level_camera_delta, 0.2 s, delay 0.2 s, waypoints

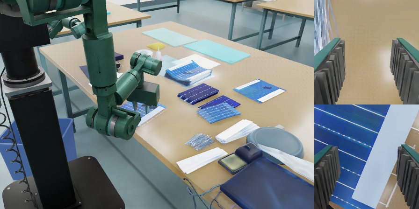R -66 625 997, 2 91 41, 96 10 -26, 44. L -207 617 1246, 28 96 7, 42 -5 -91, 34. Camera 681, 0 52 86, 100 0 0

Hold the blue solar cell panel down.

R514496499465532508499 L530501385509530469499
